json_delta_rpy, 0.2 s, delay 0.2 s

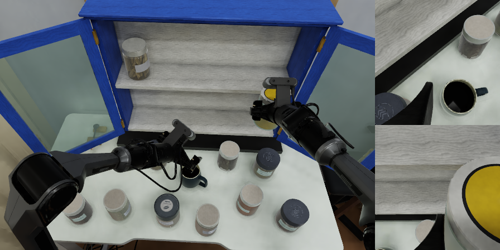R 420 -222 412, 77 -3 -63, -2 -100 2, 77. L 364 20 257, 55 -47 -70, -67 -74 -3, 99. Camera -90 4 965, 62 2 -79, 4 -100 0

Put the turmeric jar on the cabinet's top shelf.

{"right": {"position": {"x": 18.8, "y": 2.5, "z": 20.4}, "rotation": {"roll": 0.7, "pitch": -1.9, "yaw": -3.0}, "grip": 0.51}, "left": {"position": {"x": -18.5, "y": -5.8, "z": -12.3}, "rotation": {"roll": -1.2, "pitch": 0.1, "yaw": -3.5}}}
